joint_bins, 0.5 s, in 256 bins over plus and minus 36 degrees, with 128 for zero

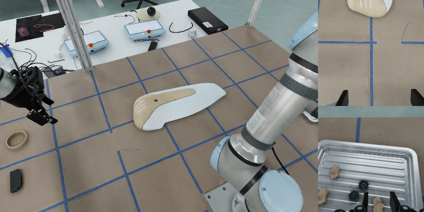R joints 16 -64 123 -186 -98 13, 261 -952 81, 0 -62 -79, -100 -1 0, 34. L joints -88 -98 -100 -72 68 92, 541 164 237, 0 -39 -92, -100 -1 0, 89. Camera -3 1 828, 56 -26 -79, -41 -91 0

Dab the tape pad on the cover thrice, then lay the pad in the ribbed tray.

123 114 96 230 142 127 255 128 128 128 128 128 128 255
